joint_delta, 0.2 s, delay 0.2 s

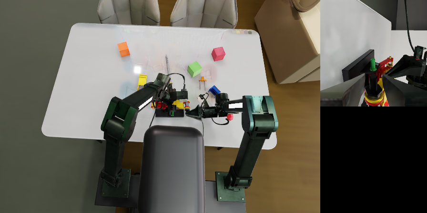R joints 2 129 58 -17 -71 2, 321 -81 73, -1 95 -31, 1 31 95, 28. L joints -24 125 81 -27 31 58, 373 -22 86, 1 -60 -80, 100 2 -1, 45. Camera 46 49 949, 34 2 -94, 3 -100 -1

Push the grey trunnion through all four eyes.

R500500497505500501494 L500500500500500500455
